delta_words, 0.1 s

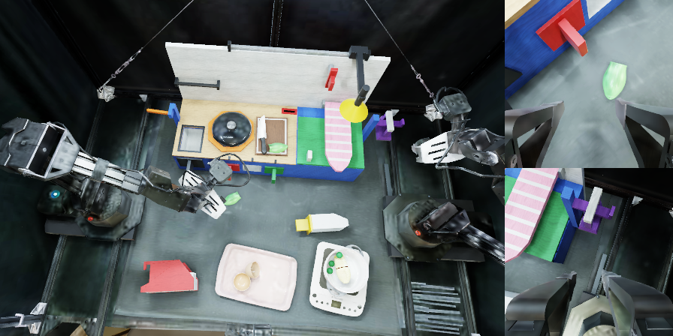R 432 715 353, -14 86 49, 97 1 26, 25. L -107 912 289, 26 89 38, 71 9 -70, 51. Camera 990, 1 93 38, 100 -1 0

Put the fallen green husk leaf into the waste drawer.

R right 0 tipaway 0 open 1 L right 35 down 20 near 6 tipnear 9 cw 8 tipleft 2 open 1
